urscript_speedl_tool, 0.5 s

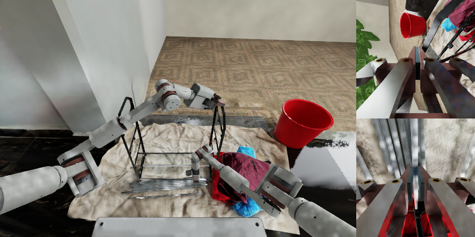R 106 993 470, 9 99 14, 0 -14 99, 9. L 185 469 558, 74 55 40, -49 84 -25, 0. Base. Camera 1029, 0 71 71, 100 0 0

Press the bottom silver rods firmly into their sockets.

speedl(in_tool([-0.006, 0.001, 0.002, 0.00, 0.00, 0.00]), a=5) # right
rq_move(236) # right
speedl(in_tool([0.000, -0.001, -0.001, 0.00, 0.00, 0.00]), a=5) # left
rq_move(255) # left
set_base([0.000, 0.000, 0.000])
